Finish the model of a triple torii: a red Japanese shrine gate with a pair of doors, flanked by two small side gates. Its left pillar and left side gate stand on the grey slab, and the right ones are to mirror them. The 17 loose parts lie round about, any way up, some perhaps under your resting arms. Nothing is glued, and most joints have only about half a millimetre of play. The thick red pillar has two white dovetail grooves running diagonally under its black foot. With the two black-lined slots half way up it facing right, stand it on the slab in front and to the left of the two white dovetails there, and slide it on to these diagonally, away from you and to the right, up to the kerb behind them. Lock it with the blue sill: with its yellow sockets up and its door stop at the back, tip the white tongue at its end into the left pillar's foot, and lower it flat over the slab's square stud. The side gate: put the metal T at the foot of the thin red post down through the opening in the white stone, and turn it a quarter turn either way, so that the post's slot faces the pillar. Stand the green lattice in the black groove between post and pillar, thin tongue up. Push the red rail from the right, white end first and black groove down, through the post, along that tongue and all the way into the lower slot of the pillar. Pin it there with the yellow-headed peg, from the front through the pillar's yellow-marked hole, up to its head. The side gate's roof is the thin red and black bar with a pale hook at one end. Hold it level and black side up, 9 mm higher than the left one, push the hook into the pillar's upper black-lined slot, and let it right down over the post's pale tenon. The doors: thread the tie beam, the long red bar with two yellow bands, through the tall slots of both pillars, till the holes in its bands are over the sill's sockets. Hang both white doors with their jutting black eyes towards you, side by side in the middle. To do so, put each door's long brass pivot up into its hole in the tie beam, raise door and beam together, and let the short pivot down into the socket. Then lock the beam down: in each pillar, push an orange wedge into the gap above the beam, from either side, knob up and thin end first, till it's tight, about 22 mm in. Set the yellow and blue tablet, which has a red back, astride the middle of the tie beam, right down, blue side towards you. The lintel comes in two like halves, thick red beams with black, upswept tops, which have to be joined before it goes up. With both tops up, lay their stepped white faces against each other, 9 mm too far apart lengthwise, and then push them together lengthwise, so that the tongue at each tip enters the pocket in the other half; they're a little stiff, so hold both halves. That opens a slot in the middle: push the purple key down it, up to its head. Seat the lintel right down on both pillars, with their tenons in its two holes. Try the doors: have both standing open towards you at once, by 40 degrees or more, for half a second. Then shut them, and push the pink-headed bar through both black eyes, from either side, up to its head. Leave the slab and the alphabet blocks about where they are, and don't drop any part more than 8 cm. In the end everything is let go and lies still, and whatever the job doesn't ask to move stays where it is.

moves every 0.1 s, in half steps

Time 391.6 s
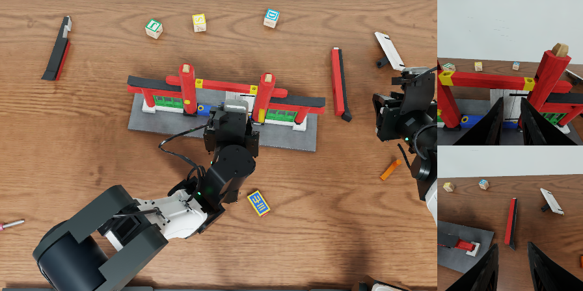C571 R582681337484556581599508513034 L512683336519518597598487483023

R522536521488534503500 L518424516510516493500
R522534525488536503500 L515424515511516495500
R522534530488538503500 L514408518515516494500
R521518528494534501500 L513420514513514494500
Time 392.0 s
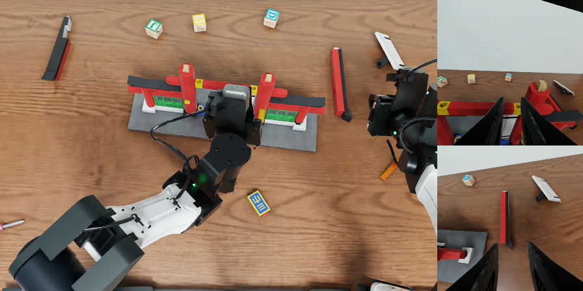C571 R583688339494562578599511499034 L513672338526512596596483477023

R524506535497534499500 L510422518514514496500
R524500542499536498500 L506422519516512497500
R524504546499540498500 L504410524519512498500
R524502535499532498500 L505426517517510499500
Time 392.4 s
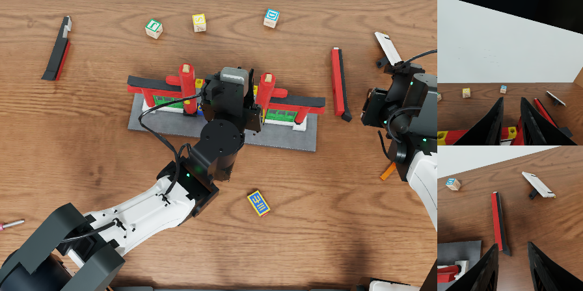C571 R584691344504565576598512485034 L513660341530504595594481471023

R527502537500536500500 L484454529509512511500
R527502543500538500500 L462482543501512523500
R522508545497540499500 L450488552498512527500
R523510543497542499500 L448486542498516525500
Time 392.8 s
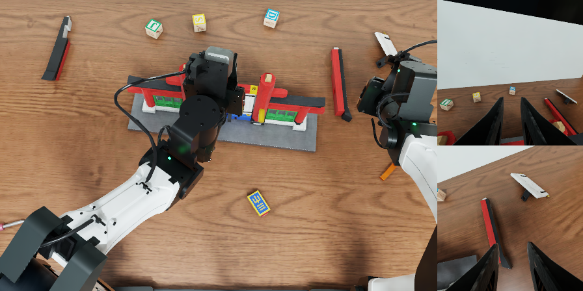C571 R586694349514568572595512470034 L505660348530511595595490471023

R525512539497542499500 L448488531495520524500
R525512539497542499500 L442494527491520525500
R522506530499534498500 L465486519497518519500
R520506531499534498500 L465488509496520515500
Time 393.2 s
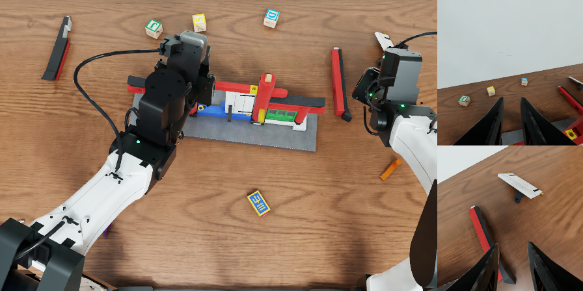C571 R588697354525570566588512455034 L493662353533523592594498467023

R521508534497538497500 L455498502491522515500
R522512541497540497500 L439504500488520514500
R524518546497548497500 L439502494488520512500
R526520552497554497500 L444502485487522510500
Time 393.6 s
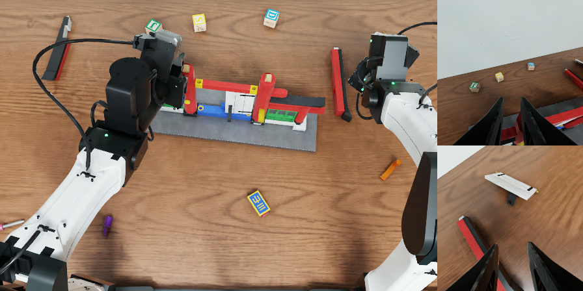C571 R590701360535575556579509439034 L481668352534538586593499463023

R526518552499554498500 L444500481490522513500
R525514548501550497500 L442498481496522515500
R524510542503546497500 L445498482499522518500
R522508541502544495500 L442498477499522518500
